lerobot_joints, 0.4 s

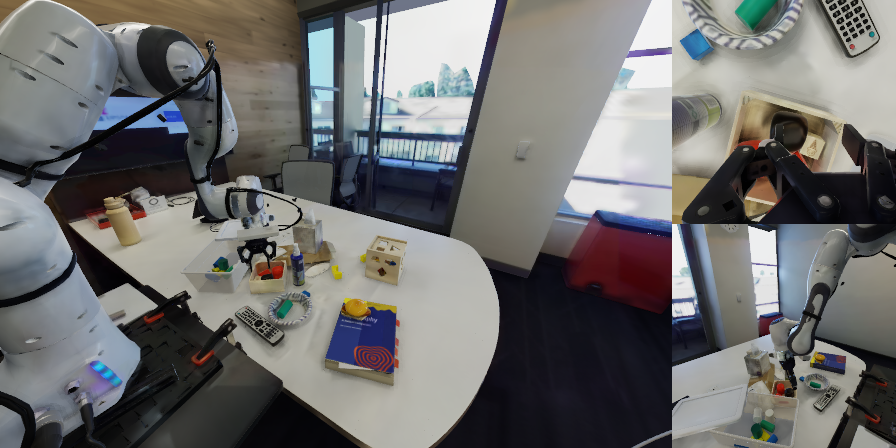R joints -2 38 11 -125 -28 150 -20, 481 83 108, -15 -13 -98, -78 63 4, 60. Camera -7 -537 643, 78 45 -43, 50 -87 -1
{"j1.pos": -1.9, "j2.pos": 38.2, "j3.pos": 10.7, "j4.pos": -124.8, "j5.pos": -27.7, "j6.pos": 150.0, "j7.pos": -20.0, "grip.pos": 68}

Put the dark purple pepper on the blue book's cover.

{"j1.pos": 0.0, "j2.pos": 40.8, "j3.pos": 8.6, "j4.pos": -123.1, "j5.pos": -29.9, "j6.pos": 152.4, "j7.pos": -18.1, "grip.pos": 69}
